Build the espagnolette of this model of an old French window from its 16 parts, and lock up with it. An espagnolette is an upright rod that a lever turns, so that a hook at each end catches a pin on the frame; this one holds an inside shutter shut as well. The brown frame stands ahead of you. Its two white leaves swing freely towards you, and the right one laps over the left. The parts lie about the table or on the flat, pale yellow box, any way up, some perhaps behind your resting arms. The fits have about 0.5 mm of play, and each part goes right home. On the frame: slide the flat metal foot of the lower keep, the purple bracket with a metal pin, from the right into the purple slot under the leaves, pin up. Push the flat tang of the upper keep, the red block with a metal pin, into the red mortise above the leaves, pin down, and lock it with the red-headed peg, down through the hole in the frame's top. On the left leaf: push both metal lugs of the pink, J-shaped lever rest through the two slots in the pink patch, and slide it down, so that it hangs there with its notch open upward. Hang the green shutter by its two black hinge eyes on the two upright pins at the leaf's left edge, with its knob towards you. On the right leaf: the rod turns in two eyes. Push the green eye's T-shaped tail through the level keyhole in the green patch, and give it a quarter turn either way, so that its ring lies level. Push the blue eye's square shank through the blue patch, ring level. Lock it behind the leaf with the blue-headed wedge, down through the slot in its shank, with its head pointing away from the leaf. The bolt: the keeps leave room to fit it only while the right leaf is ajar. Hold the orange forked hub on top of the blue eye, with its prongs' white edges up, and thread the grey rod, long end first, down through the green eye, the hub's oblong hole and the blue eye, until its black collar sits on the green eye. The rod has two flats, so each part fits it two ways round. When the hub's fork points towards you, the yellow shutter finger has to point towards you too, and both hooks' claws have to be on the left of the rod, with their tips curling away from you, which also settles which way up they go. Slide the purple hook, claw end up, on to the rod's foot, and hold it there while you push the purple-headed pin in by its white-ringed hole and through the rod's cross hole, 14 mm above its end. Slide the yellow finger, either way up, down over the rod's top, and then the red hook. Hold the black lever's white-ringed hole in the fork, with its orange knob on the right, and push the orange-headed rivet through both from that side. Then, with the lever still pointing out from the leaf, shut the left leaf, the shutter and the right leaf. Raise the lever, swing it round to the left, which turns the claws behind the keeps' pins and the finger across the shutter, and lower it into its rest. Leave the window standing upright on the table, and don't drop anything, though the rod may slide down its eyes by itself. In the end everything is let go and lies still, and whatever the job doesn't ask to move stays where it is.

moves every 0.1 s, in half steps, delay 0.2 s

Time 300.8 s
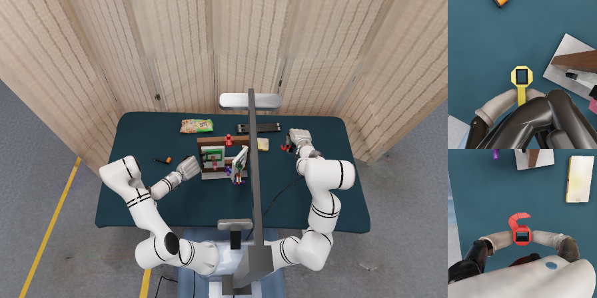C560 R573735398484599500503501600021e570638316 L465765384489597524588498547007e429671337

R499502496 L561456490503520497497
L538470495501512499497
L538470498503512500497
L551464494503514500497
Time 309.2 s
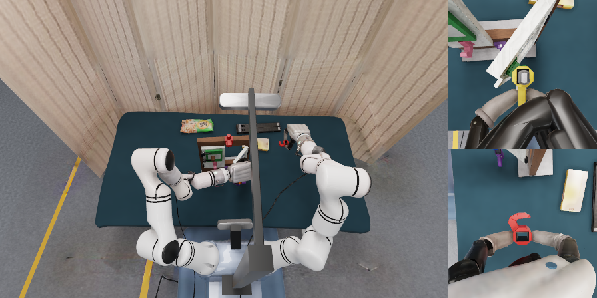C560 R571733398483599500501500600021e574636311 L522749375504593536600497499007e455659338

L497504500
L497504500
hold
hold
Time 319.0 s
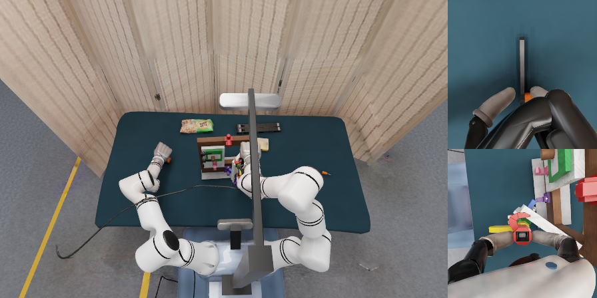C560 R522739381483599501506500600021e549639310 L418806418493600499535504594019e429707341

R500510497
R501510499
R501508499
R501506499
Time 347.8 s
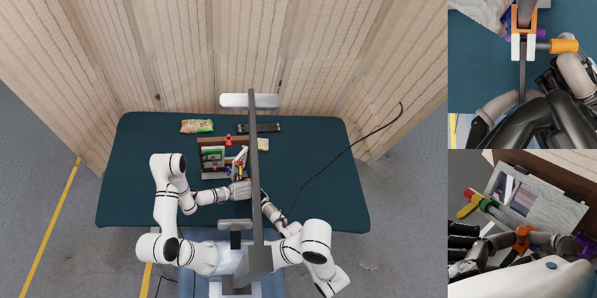C560 R532779374435456562502580560013e595750264 L522780362502599515600498504005e460684348

R496498501507500502490
R497498500510500502490
R497498500510500499491
R497498500503500500491
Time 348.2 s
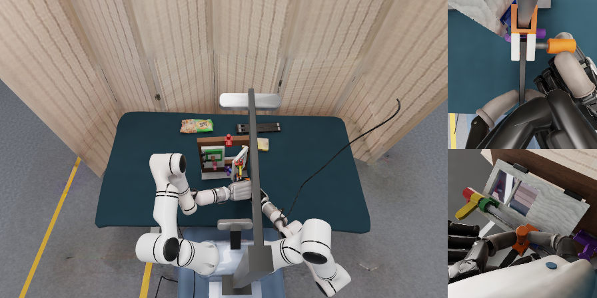C560 R531779375434455560502579561013e595750265 L522780362502599515600498504005e460684348

R497498500493500501491e512498510
R496498501490500501491e519498515
R494496500492498497491
R494498500499498499491
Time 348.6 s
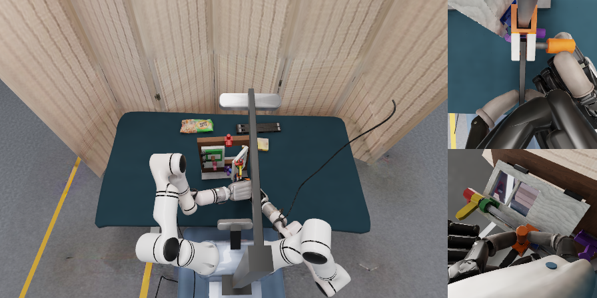C560 R531779375435455561501580560013e595750265 L522780362502599515600498504005e460684348

R496498501507500499491
R496498501511500501491
R497500500510500502491
R496500498501500501491
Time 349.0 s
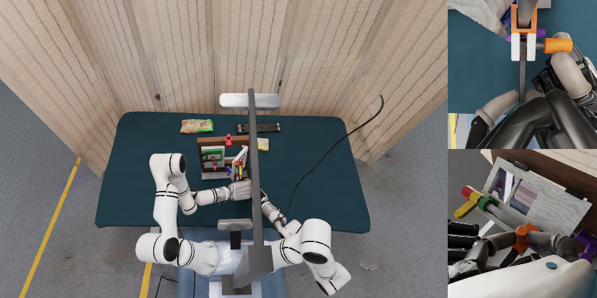C560 R530779375434455560502579561013e596750266 L522780362502599515600498505005e460684348

R494498500494500500491
R494498500490500501491
R496500501490500501491e522496521
R499500501499500499491e516498515
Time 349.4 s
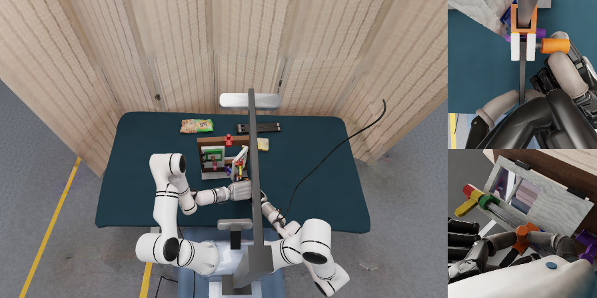C560 R529779375434455561502579561013e595750265 L522780361502599515600498504005e460684348

R496498498509496495491
R496500498510498499491
R497500500508500500491
R496500501501500501491
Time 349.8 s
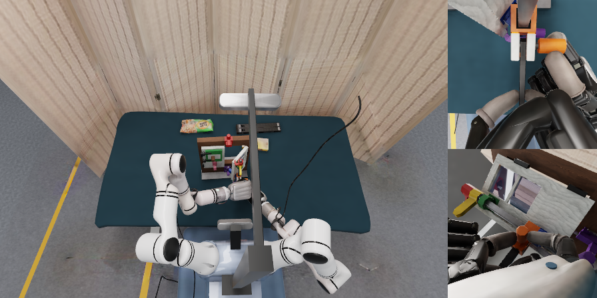C560 R529779375434455560502579561013e597750267 L522780362502599515600498504005e460684348

R497500500494500500491
R497500500492500500491
R497500500490500501491
R494500500497500500491
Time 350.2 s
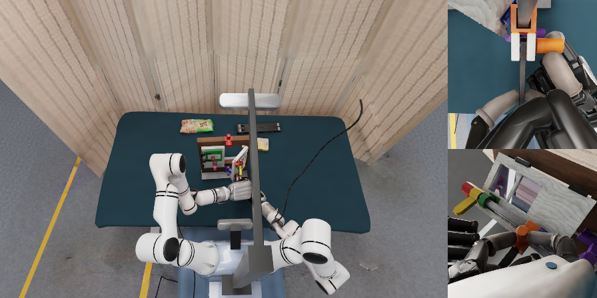C560 R528779375434455560502579561013e596750267 L522780362502599515600498504005e460684348

R496500501506500500491
Re501500501
R496498498e507498507
R496498498
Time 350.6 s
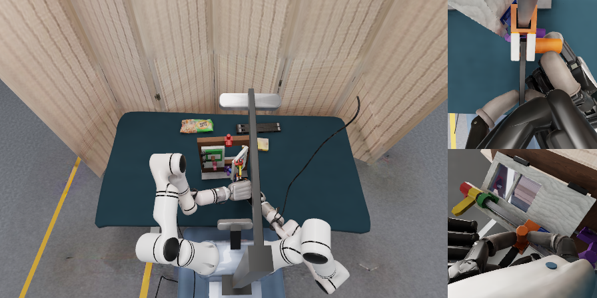C560 R528779375435454561501580560013e596750267 L522780362502599515600498505005e460684348

R496498498
R496498498
R496498498
R496498498
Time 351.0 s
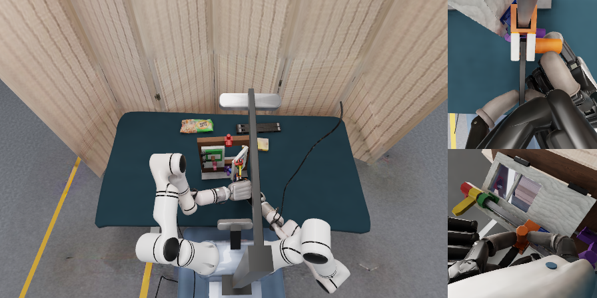C560 R528779375434455561502579561013e596750268 L522780362502599515600498505005e460684348

R496498498
R497498500
R497498500
R500500500
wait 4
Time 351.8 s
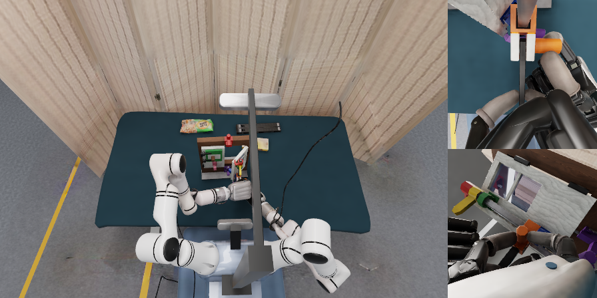C560 R527779375434455560502579561013e597750268 L522780361502599515600498504005e460684348

R501500501500500500521 L501500501501500501518
R503500500500500500521 L501500501501500501518
R503500500500500500513 L500500500500500500511
R504500502500502500505 L493504501499498501505
R513500502 L492490500
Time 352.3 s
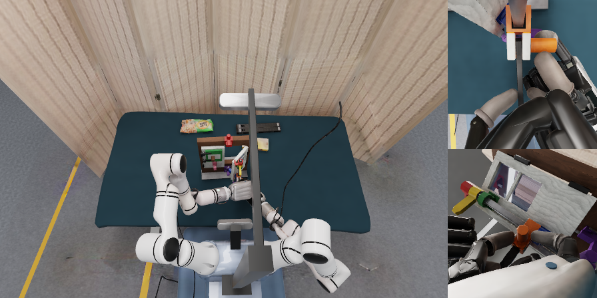C560 R527779374434455560501579561022e597750268 L523779361502599516600497503013e460683348

R524500503 L490476498
R544500503e538480506 L493468498
R552498504e546474506 L493466498
R536498495495488488505 L492470497
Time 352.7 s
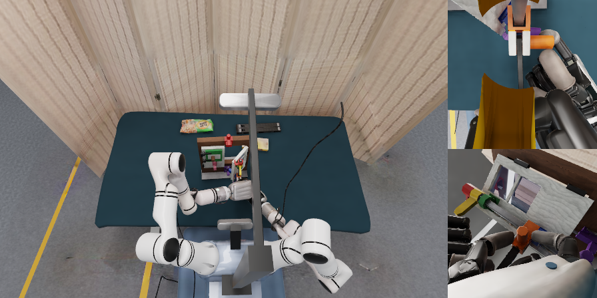C560 R530779374435455561501580560023e600748269 L523775360502599516600497504014e460680347

R522498485487478485505 L489472497
R514496482482472484500 L470490484499498496524
R514500482482472484500 L450506475498498491524
R508498485485476487500 L427518482493490490512
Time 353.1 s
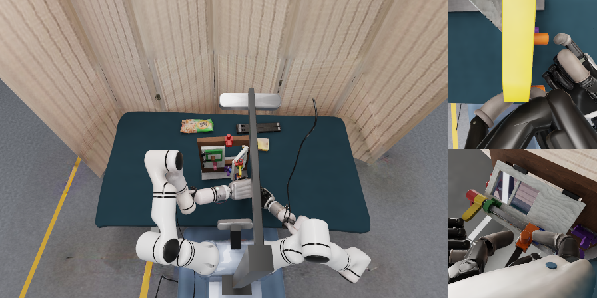C560 R536779372424465555500584554024e617736280 L522768358505598517600495503024e456676346

R505498485486480488500 L421514496492482488500
R502496485488482490500 L418514505492478488500
R502496487489482488500 L419512509493476490500
R501496486488480487500 L417510513493474490500
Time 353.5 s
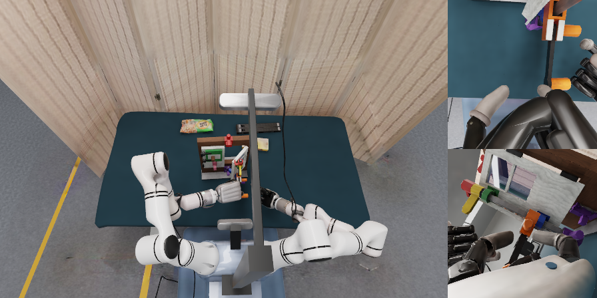C560 R537779368415476546500589545024e627721295 L510770356512598513599487510034e445682346

R499496487488482490500 L424508512492474491500
R499496487489482491500 L424508512493474493500
R499498487488482490500 L420508513493472493500
R499496490488484490500 L427510512495474494500
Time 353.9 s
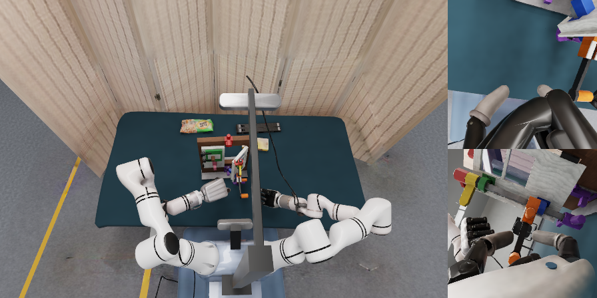C560 R537779365408487536502593537024e628705309 L496770358519598512594479526034e432688343

R496496490488482490500 L429508511495474494500
R496496487488480490500 L423508510493472493500
R496494490491484490500 L427508509495474494500
R493496490489484491500 L429508508496474493500
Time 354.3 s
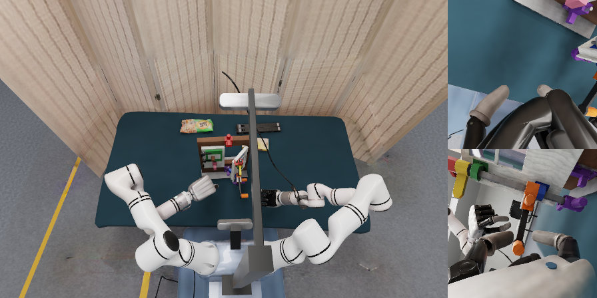C560 R537779361402499522505596528024e619686325 L481770360524596512585473545034e422691338

R492498488488480490500 L423508508495474491500
R492494491491482490500 L427508506495476494500
R491494490491480490500 L427508506496474496500
R489498488488478490500 L425506506496472493500
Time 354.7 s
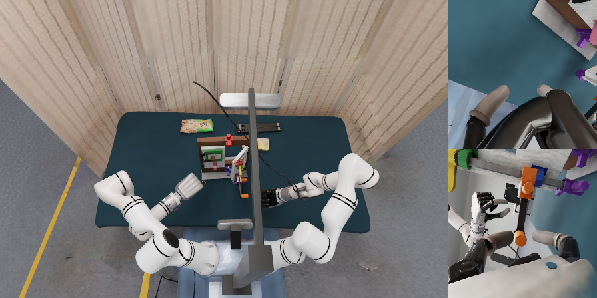C560 R536779359401507512509597521024e605674335 L470771362528595513576469558034e415694333

R487498485489480491500 L429508505496474493500
R485498484489480491500 L429508505496474493500
R485500487488478490500 L423506505496472493500
R482500489489478491500 L428506504497474494500
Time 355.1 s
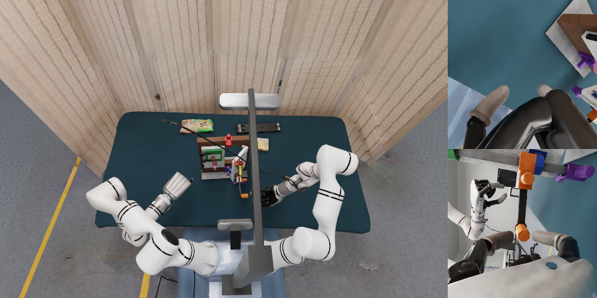C560 R535779357401514499514598514024e588667341 L457771363532593516563466570034e410695328

R489500491493488495500 L428506504497474494500
R497500494 L422506503498472491500
L428506504497474494500
L428506501497474494500
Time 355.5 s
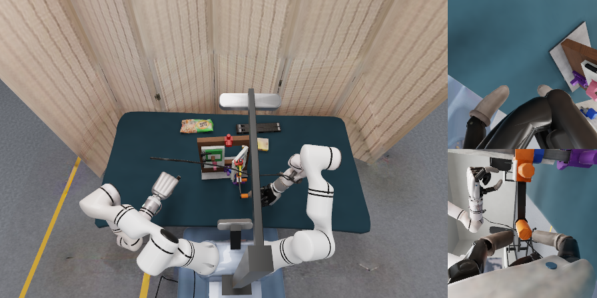C560 R533779356403519488518598510024e577665343 L444771364536591521547463580034e405696323

L422506501498472491500
L426506499497474494500
L428504501499476493500
L422504501500472492500
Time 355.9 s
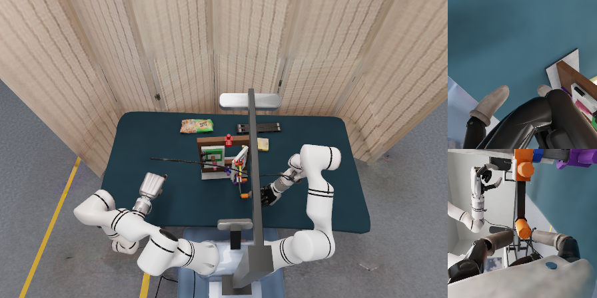C560 R533779356403519488518598510024e577665343 L431771365538588527530461587034e402697318

L426506499499474496500
L429506497499474493500
L424506496498472491500
L428508495497474494500
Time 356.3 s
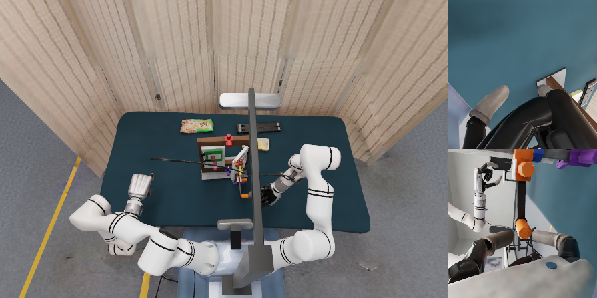C560 R533779356403519488518598510024e577665343 L418771366540585534512459590034e400697314

L428506495499476493500
L422506495499472490500
L425506495500474494500
L430506494499474493500
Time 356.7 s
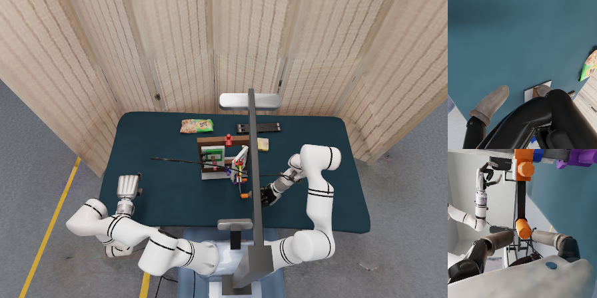C560 R533779356403519488518598510024e577665343 L403771366540582542490458590034e398697310

L428508492499474490500
L431506492499476493500
L455506492499484499500
L464504493499488499500
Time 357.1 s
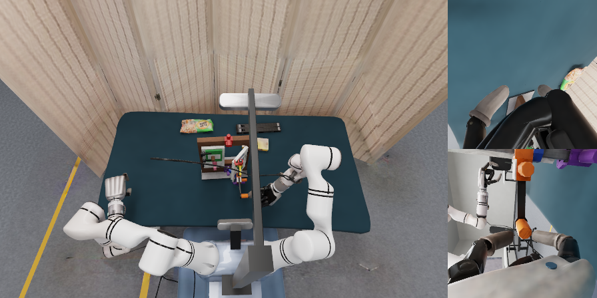C560 R533779356403519488518598510024e577665343 L390772366538578549473458587034e397696308

L462506494499486496500
L461506492499486496500
L468506494499490496500
L471504492499490499500
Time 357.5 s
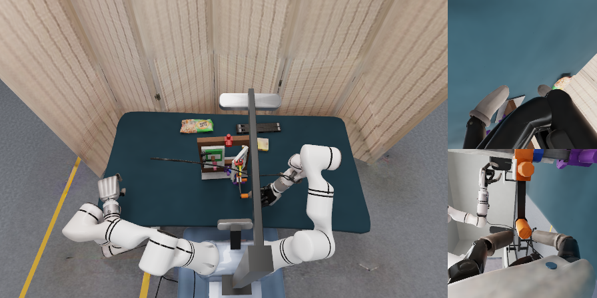C560 R533779356403519488518598510024e577665343 L385772366536577552467458585034e397696307

L475504493497490500500
L478504493499492499500
L480504493499494499500
L479506492499492499500
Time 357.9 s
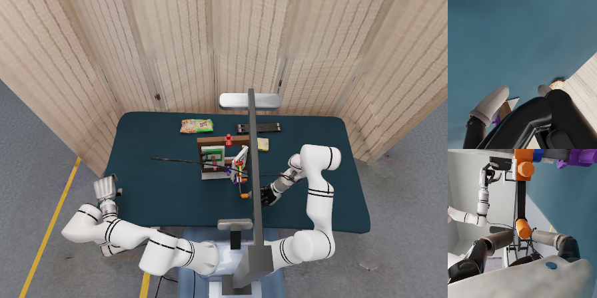C560 R533779356403519488518598510024e577665343 L381771366535576554462459583034e396696306

L479506492499492499500
L483506494
L490506492
L493506493
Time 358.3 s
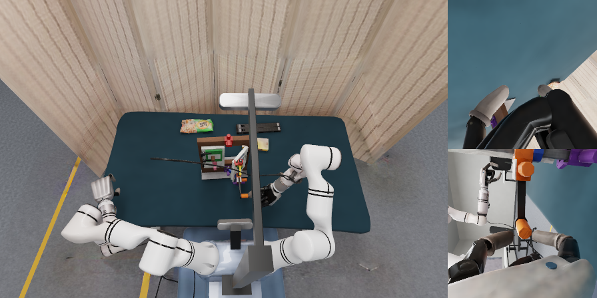C560 R533779356403519488518598510024e577665343 L379771366534575556459458581034e396696306

L493506493
L493506493
L493506493
L496504496
L497502497
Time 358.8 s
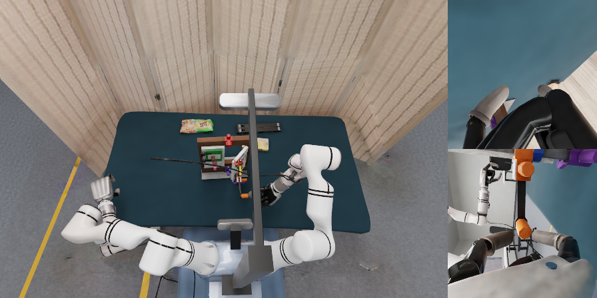C560 R533779356403519488518598510024e577665343 L378772365534575556458459581034e396696305

hold
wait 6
R494502503500486500500
R488504505497474500500
R484504503499482499500
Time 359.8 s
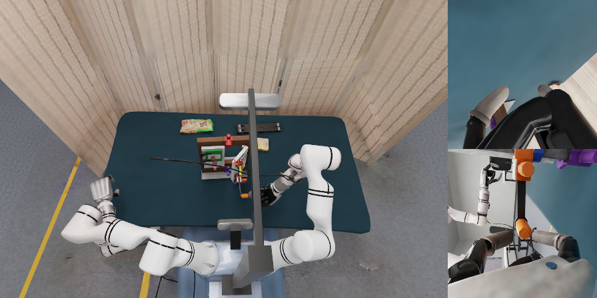C560 R532779356403519486517598510025e577666343 L378772365533576556458459581034e396696305

R485504495
R487502495
R486502499
R486502499501500501496
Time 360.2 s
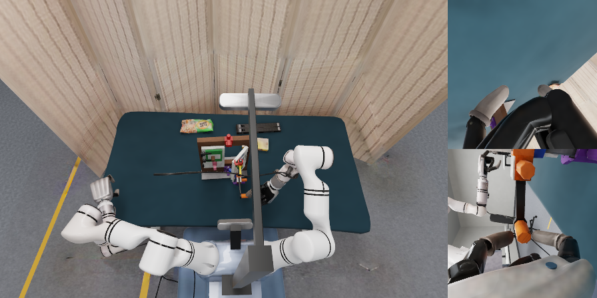C560 R530779356405519477517598510025e573668345 L378772365534576556458459581034e396696305

R489502499
R494500500500500500474
R499500501500500500475
R499500501500500500485
